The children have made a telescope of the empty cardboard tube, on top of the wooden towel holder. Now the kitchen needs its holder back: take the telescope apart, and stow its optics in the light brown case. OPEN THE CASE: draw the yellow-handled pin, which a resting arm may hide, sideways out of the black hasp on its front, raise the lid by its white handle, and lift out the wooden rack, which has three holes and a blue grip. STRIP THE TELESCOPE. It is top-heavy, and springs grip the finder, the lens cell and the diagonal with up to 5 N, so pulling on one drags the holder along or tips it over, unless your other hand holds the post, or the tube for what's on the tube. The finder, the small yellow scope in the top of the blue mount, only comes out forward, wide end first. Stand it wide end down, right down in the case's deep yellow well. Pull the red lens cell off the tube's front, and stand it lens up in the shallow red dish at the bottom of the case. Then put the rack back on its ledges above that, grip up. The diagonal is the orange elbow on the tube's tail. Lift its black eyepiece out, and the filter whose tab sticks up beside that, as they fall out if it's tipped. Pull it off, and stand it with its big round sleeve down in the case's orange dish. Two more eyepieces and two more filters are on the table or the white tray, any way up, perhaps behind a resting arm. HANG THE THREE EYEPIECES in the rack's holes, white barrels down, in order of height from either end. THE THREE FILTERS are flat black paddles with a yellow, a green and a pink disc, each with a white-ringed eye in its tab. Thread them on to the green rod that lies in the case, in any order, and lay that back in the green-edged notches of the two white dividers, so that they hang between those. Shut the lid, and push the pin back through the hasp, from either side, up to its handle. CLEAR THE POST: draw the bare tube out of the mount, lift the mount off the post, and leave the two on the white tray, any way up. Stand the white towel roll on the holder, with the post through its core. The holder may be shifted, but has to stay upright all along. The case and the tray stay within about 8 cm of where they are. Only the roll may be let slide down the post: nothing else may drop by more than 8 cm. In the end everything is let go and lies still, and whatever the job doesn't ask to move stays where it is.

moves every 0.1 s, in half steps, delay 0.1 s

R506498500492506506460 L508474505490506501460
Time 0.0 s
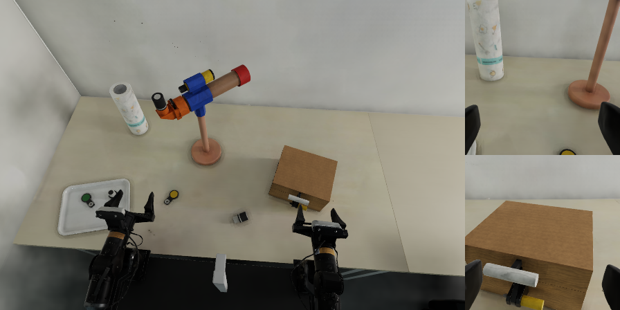C561 R573710321509527596599504490100 L426706332511521597599493490100

R514494499483512511460 L519450509480510503460
R518490501479516515460 L521428521476510505466
R518486503479518519464 L518422529476508505485
R516488503479518519477 L516428533476506505495
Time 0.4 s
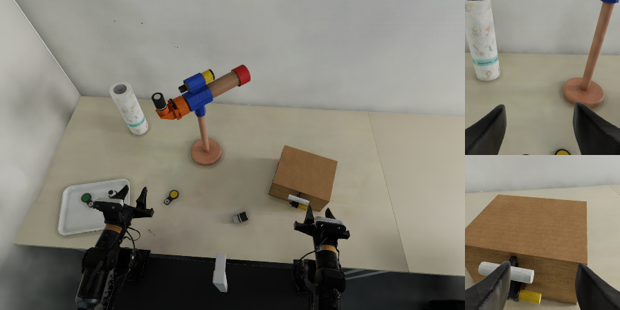C561 R575710321513536592598508483046 L428697334514530594599494487054

R516490505479518521492 L516432539480502507500
R514492505479516521500 L515436545485500509500
R512492507479516521500 L513436549486494507500
R512498507479514523500 L513436551492490506500
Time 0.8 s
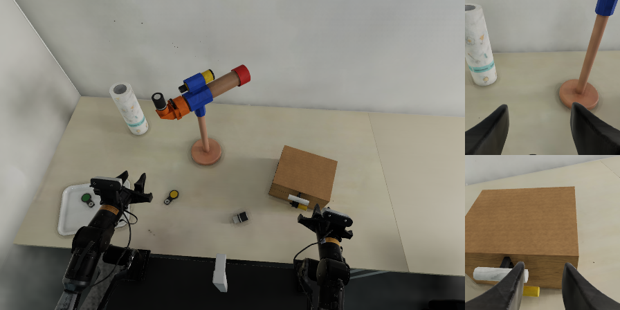C561 R577709322516549586595516473031 L431685340515539591599496485052

R512504507479514523500 L511436555496486506500
R512508507479514523500 L510436558500484506500
R510514507480512525500 L516438557502486504500
R508518507480510525500 L522438557504486502500
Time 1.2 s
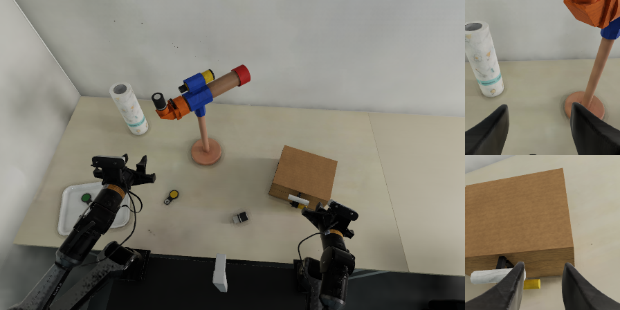C561 R579710322517561578589524461031 L433673349508541591600500491052

R506520508479506523500 L523440555506486502500
R504524504481506523500 L527440554508486502500
R502528502481506523500 L531438554510486499500
R502532502482506525500 L533440552512488499500
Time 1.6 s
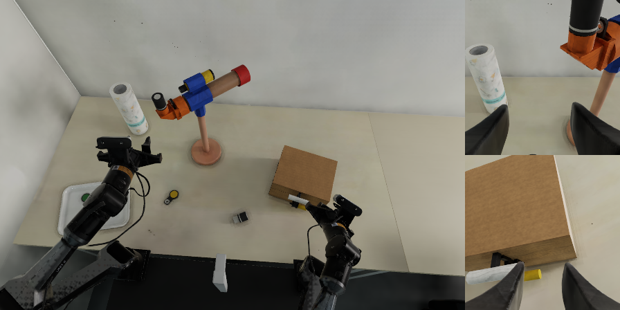C561 R580714323512571569583532453031 L437663358502538593600501498052

R500534500482506525500 L539440550514488497500
R496536498482506527500 L543440547516488497500
R494536496484504527500 L543444545516488497500
R492542493482506531500 L540446538516488495500
